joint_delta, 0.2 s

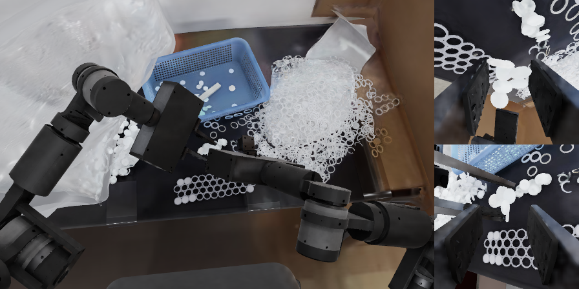R joints 134 -89 21 108 16 -85 -91, 403 -50 97, 54 44 -72, 1 -86 -52, 34. L joints -132 -112 126 -63 -40 87 -104, 440 -18 67, -10 -59 -80, 84 -48 25, 30. Camera 66 -6 868, 43 -4 -90, -10 -100 0

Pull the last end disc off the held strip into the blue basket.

R497497502489503506504483 L500499500497500500501470
